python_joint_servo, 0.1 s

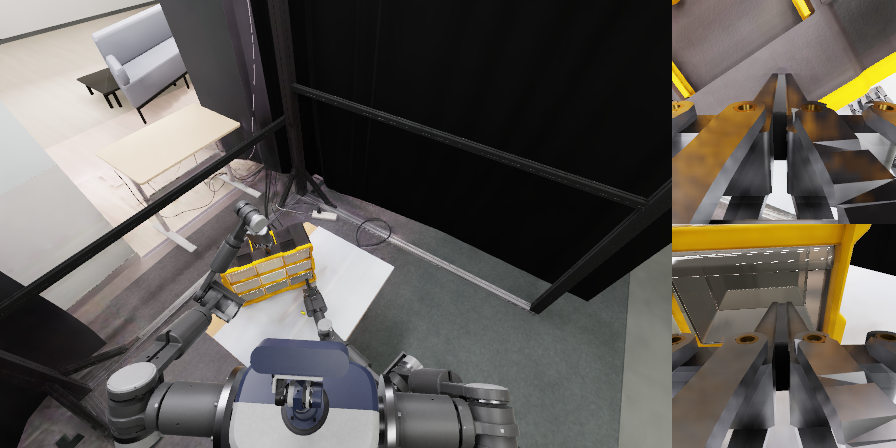R joints -74 109 47 -52 -85 24 89, 614 115 71, 90 36 -27, 36 -93 -2, 0. L joints -143 -94 123 -88 -23 123 -35, 610 261 333, 20 -3 -98, -12 -99 0, 0. Camera -101 -67 1355, 65 4 -76, 5 -100 0
right.servo_j([-1.295, 1.902, 0.821, -0.909, -1.475, 0.421, 1.556])
right.gripper.move(0.000)
left.servo_j([-2.488, -1.632, 2.139, -1.544, -0.408, 2.142, -0.607])
left.gripper.move(0.000)

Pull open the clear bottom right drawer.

right.servo_j([-1.240, 1.908, 0.790, -0.870, -1.445, 0.434, 1.568])
